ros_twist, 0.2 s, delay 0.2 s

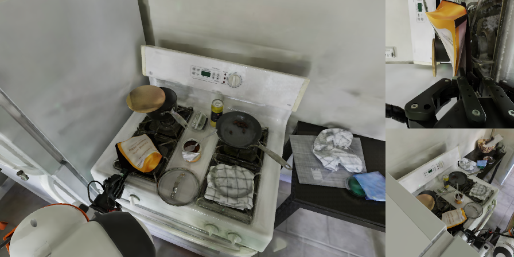R 432 363 55, 100 -5 -6, -6 0 -100, 18. Camera 152 -8 816, 59 18 -79, 29 -96 0

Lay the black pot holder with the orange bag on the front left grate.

twist: {linear: {x: -0.094, y: 0.006, z: 0.031}, angular: {x: 0.01, y: 0.00, z: 0.02}}
gripper: {position: 0.025}
